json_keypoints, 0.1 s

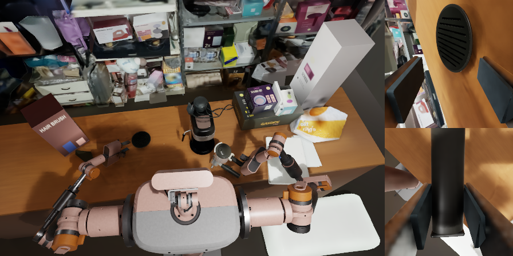R 291 -302 166, 19 22 -96, 76 -65 0, 25. L 499 350 73, 65 -55 -52, -40 33 -85, 49. Camera -150 -23 1301, 52 -2 -85, -6 -100 -1
{"right": {"points": [268.2, -328.6, 280.3, 274.0, -286.9, 165.6, 308.7, -316.2, 165.7]}, "left": {"points": [420.6, 416.1, 135.9, 484.9, 361.6, 43.9, 512.6, 338.6, 102.5]}}

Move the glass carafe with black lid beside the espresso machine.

{"right": {"points": [272.3, -319.7, 284.1, 282.9, -283.5, 169.7, 299.9, -294.1, 169.7]}, "left": {"points": [419.0, 414.3, 134.2, 484.1, 359.8, 42.9, 511.1, 337.3, 100.4]}}
